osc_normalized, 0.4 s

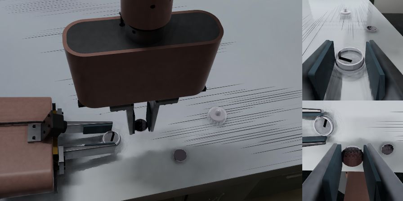R 419 20 82, 0 5 -100, -1 -100 -5, 19. L 437 72 25, 0 -98 -22, -100 0 1, 28. Camera 209 49 433, 56 -12 -82, -20 -98 0

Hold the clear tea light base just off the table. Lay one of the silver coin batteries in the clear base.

[0.099, 0.151, -0.030, 0.075, -0.006, 0.015, 0.58, 0.001, -0.005, 0.002, -0.003, 0.001, 0.002, 0.34]
